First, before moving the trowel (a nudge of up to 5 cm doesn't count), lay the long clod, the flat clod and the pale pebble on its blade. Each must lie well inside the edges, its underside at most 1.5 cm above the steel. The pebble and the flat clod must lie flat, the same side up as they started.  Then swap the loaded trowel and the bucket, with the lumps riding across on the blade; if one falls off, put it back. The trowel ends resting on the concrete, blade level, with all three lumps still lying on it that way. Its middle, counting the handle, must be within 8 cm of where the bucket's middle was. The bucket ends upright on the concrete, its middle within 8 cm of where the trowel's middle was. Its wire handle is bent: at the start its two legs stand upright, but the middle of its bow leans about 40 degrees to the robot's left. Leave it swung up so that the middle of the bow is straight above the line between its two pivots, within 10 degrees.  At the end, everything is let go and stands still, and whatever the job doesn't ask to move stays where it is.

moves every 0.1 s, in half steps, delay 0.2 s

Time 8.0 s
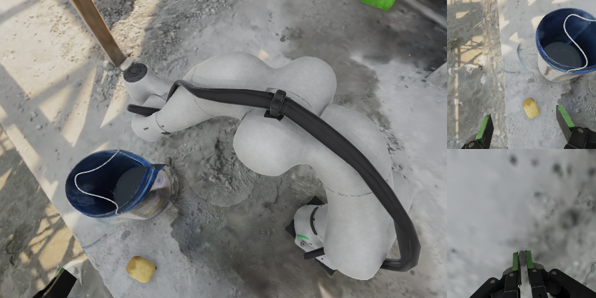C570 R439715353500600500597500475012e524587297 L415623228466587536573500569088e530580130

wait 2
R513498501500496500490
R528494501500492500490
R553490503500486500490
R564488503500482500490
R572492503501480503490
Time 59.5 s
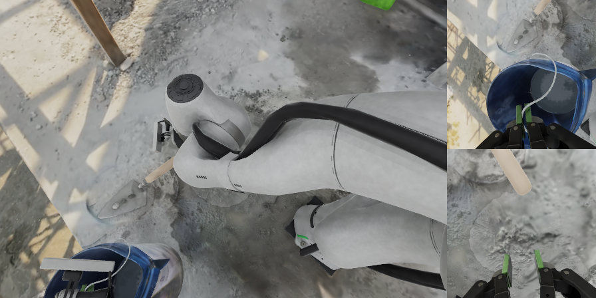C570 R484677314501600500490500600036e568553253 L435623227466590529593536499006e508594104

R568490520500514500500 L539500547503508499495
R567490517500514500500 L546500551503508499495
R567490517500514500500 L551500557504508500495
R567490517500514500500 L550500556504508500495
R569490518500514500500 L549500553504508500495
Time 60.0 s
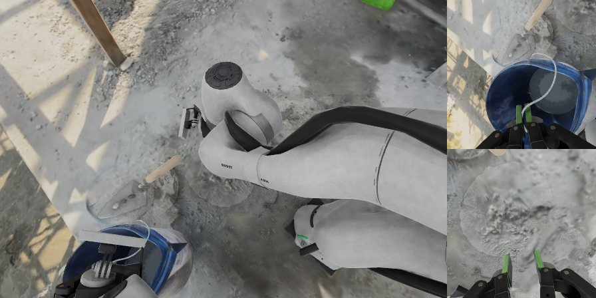C570 R502675319500600500504500600036e575554243 L446623239468589534593536493006e504590105

R567492517500514500500 L549500553503508499495
R570492517500514500500 L549500553503508499495
R568492516500514500500 L548500555503508499495
R570492517500514500500 L548498555506508499495
R568492516500514500500 L546500554506508499495
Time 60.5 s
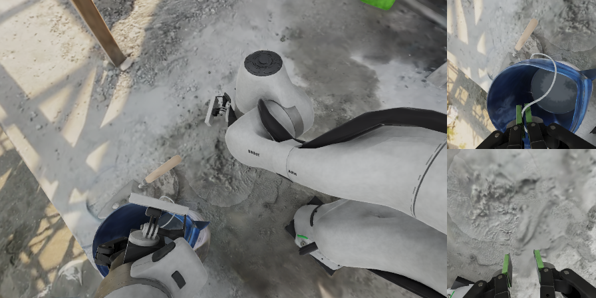C570 R519673323500600499518501598036e580555235 L459624253471587539592537487006e499583110

R571494515500514500500 L546500554504508500495
R571494512501514498500 L546500554503508499495
R571494512501514498500 L548500555503508499495
R571492512500514500500 L548500555506508499495
R572494511500512500540 L548502555504506500495
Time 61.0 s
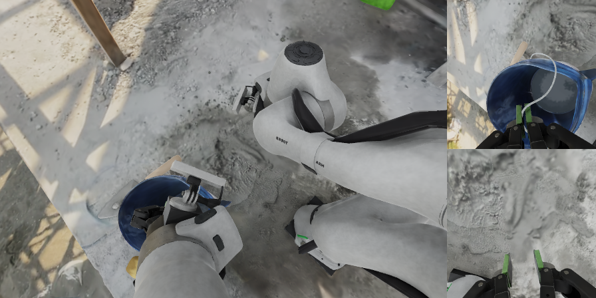C570 R537671327500600500532500595036e583558227 L472624266474586544591537480006e495574118

R574496510500510500540 L546502554503506499495
R571496508501508498540 L544500554503508499495
R573494509500508500540 L545498555504508498495
R571494508500510500531 L545500553503508499495
R573496509500510500522 L546502554500508500495
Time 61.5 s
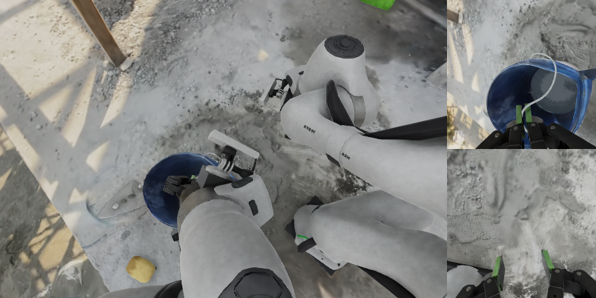C570 R556670330500600500541500591066e583560222 L484624280478584549589538474006e494565130

R572498506500508500512 L545502555500506500495
R573498504500508500500 L544500554501506498495
R573498504500510500500 L542500553501508498495
R573498504501510498500 L542500553503508499495
R572498503500508500500 L544502554502508501495
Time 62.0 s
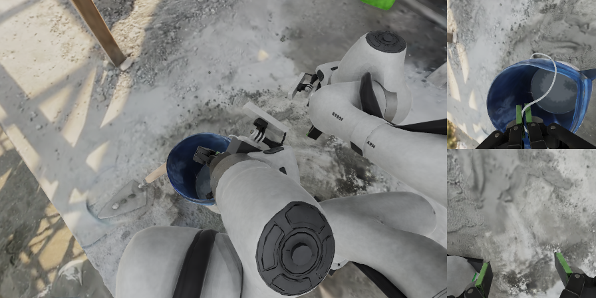C570 R574670331499600500550500587088e581561219 L497625294482585550587538467006e494558144

R572498503500508500500 L544502554500506500495
R573498504500510500500 L540500557500506500495
R573500504499510497500 L540500557500506500495
R573500504498508499500 L541502555502506501495
R573500504500508500500 L541502555500508500495
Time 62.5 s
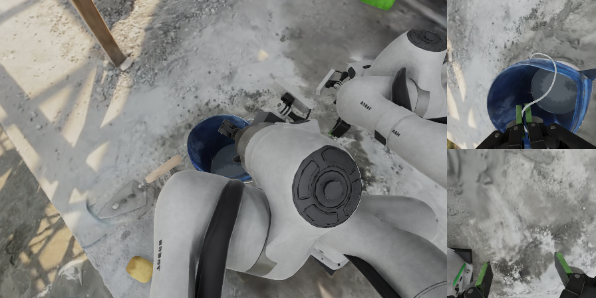C570 R593669332500600500557500582088e579561221 L510626307486585552584538460006e494554159

R575500506500510500500 L540500557502508501495
R573500504501510498500 L540502557500506500495
R573500504498510499500 L541504555500506500495
R573500504500508500500 L541502555500508500495
R574500503500508500500 L541500555502506501495
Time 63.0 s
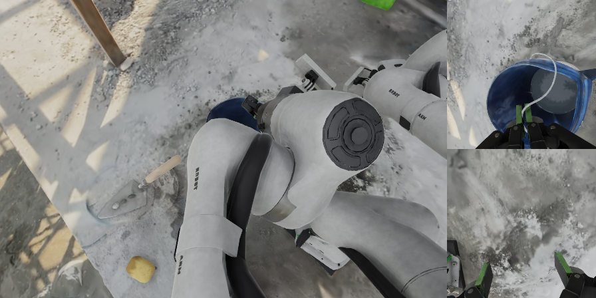C570 R611669332500600500565500576088e578558226 L522628321490585552580538454006e493553176

R574502503500510500500 L541500555502506501495
R574502503498510499500 L541502555500506500495
R575500506498508499500 L540504557500508500495
R556500505500506500500 L542502556500508500495
R541500503500504500500 L544502554500508500495
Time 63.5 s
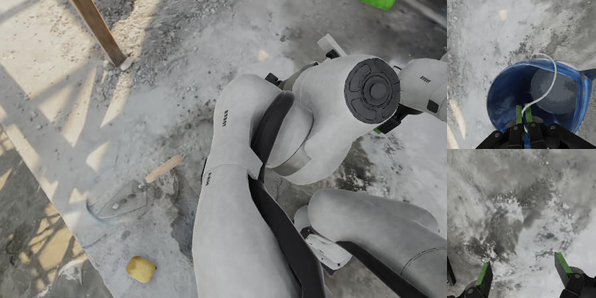C570 R631669333499600500571501570088e580556234 L536629336495584553576538447006e492556194

R529502502501504498500 L542502553500506500495
R519500503 L541502555501506503495
R509500501 L540504552502506501495
L536502544500506500495
L525500535
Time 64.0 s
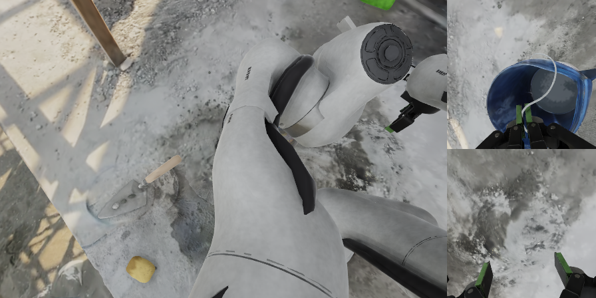C570 R636670333500600500573500568088e582555238 L546630348499584554572538442006e493561208

L517500525499504502495
L515500521
L512500518
L509500515502502501495
L509500513
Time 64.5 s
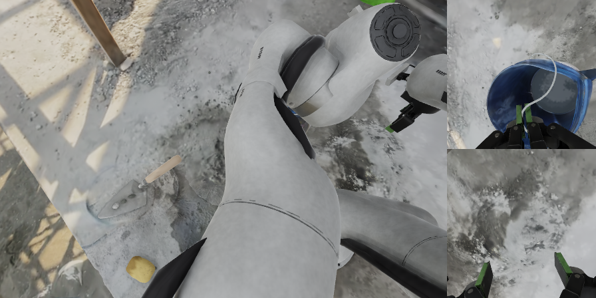C570 R636669333500600500573500568088e582555238 L552630355501585553570537439006e494566216

L505500510
L507502512
L506500513499502502495
L505500510
L501500506
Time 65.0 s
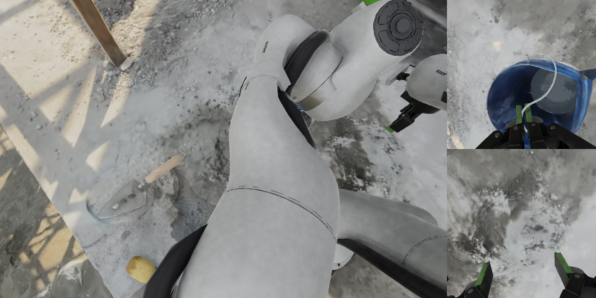C570 R637669333500600500573500568088e582555238 L555630358501584554569538438006e495568219

hold
hold
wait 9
L500512500
L502522501
L502530501
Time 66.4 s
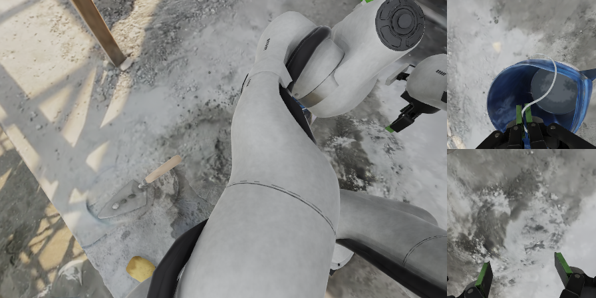C570 R637669333500600500573500568088e582555238 L555631358501585553569538438006e495569220

L503530502
L503524502
L502522501
L502512501
L506506499
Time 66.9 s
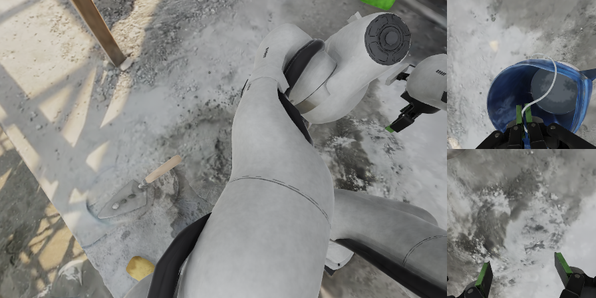C570 R637669333500600500573500568088e582555238 L555638358501585553569538438006e496569221

L509508494
L512508493
L510508492
L507508493
L506508494
